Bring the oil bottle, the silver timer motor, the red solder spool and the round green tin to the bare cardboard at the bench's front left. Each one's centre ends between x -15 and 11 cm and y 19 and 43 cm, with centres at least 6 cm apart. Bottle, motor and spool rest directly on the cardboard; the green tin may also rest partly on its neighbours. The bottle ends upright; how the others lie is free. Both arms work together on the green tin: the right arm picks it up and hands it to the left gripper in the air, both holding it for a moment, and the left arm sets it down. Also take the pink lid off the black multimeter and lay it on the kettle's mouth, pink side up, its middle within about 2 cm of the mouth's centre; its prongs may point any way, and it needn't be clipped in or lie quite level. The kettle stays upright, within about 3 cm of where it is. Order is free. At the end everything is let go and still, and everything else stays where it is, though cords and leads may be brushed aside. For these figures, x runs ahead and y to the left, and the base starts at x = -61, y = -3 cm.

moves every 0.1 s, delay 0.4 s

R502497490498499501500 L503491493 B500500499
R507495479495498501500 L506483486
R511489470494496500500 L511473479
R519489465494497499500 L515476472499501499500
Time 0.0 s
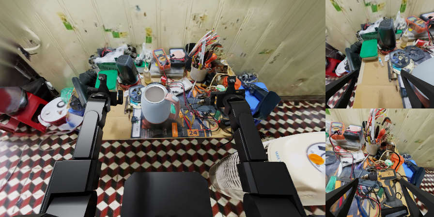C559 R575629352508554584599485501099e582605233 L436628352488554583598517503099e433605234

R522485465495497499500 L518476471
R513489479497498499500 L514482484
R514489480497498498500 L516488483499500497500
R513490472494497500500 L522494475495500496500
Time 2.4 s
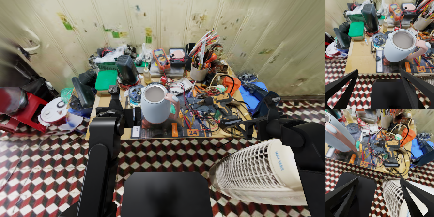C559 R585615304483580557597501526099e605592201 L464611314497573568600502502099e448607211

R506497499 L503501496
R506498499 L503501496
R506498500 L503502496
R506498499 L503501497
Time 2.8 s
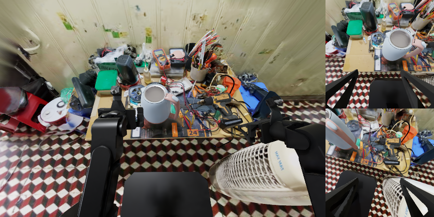C559 R585615302482582555596503527099e606591199 L466611313498574567600500503099e448607211

R504499499 L501501497
R502500499 L500500499
hold
hold
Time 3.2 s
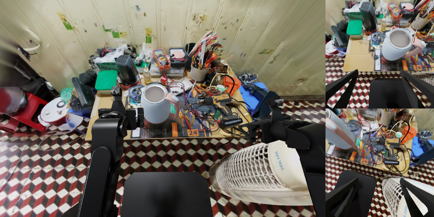C559 R586614302483582555596501527099e607590199 L467611312498574567600500502099e448607210

hold
hold
B505500500
B510499500
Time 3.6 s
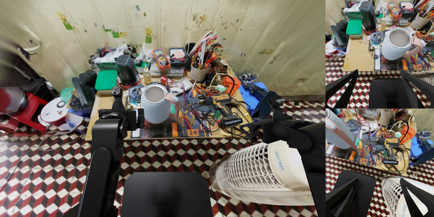C559 R586614302484582555596501527099e607590200 L467611312498574567600500502099e448607211

B515499500
B519499500
B521499500
B521499501
B521499501
B520499501
B520499500
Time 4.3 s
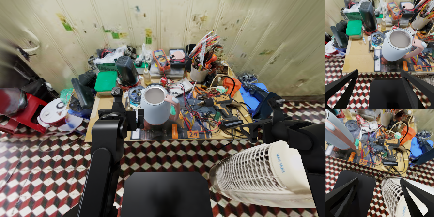C560 R585619299484582555597501526099e605595196 L466616310499574567600500501099e445612209

B520499500
B520498500
B521498501
B521498501
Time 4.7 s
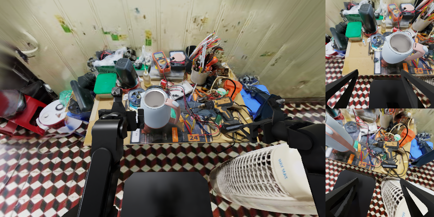C560 R586614301484582555596501527099e607590198 L467612310498574567600500502099e448607209

B521498500
B521498500
B520498500
B520498501
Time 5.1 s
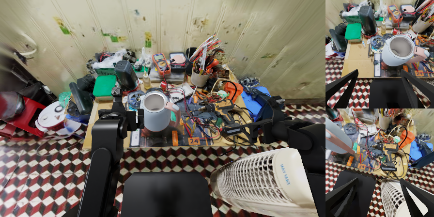C560 R587618298484582555596501527099e608594196 L468615308498574567600500502099e448611206

B520498501
B520498500
B520498500
B520498501
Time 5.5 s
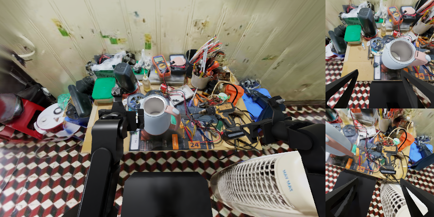C560 R586618299483582555596501527099e607593196 L466615308498574567600500502099e448611207

B520499501
B521499500
B521499500
B521498501
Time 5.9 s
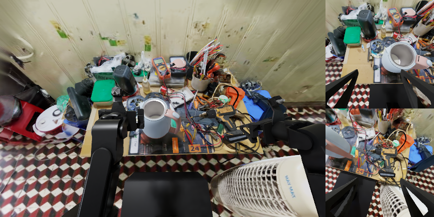C559 R584614302484582555596501527099e605590199 L465611311499574567600500502099e445607210

B521498501
B520498500
B520498500
B520498501
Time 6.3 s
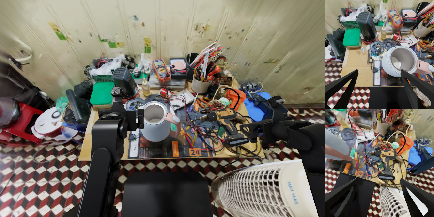C559 R584611301484582555596501527099e605587198 L465608310498574567600500502099e445604209

B520498501
B520498501
B521498501
B521498500
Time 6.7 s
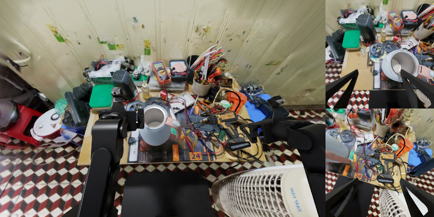C560 R583612301484582555596501527099e604588198 L464610310498574567600500502099e444605209

B521498501
B520498501
B520498501
B520499501
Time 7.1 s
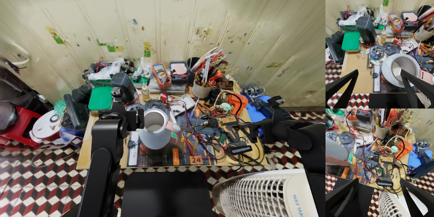C560 R584614301484582555596501527099e606590198 L465611310498574567600500502099e446607209

B520499500
B520499500
B521498501
B521498501
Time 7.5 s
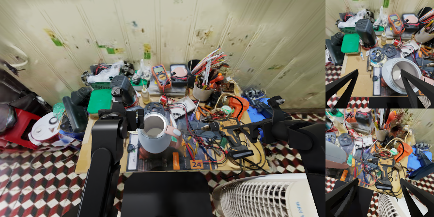C560 R584614302485582556597501525099e603590199 L465611314500574567600500499099e443607214

B521498501
B521498501
B520498501
B520498501
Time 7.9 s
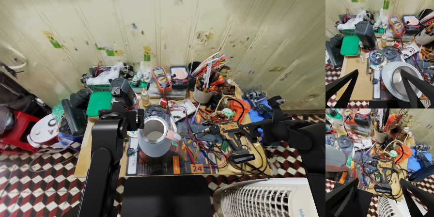C560 R583615301484582555596501527099e604591198 L464612310498574567600500502099e445608209

B520498500
B520498500
B520498501
B520499501
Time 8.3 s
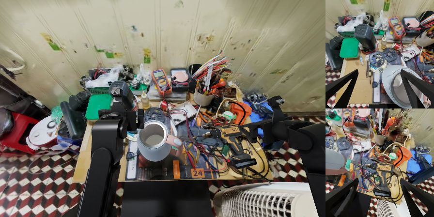C560 R582616299484582555596501526099e602592196 L463614309499574567600500501099e443610208

B520499501
B521499501
B521498501
B521498500
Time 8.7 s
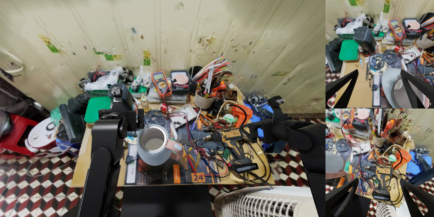C560 R584615301484582555596501527099e605591198 L465612310498574567600500502099e446608209

B521498500
B520498501
B520498501
B520498501
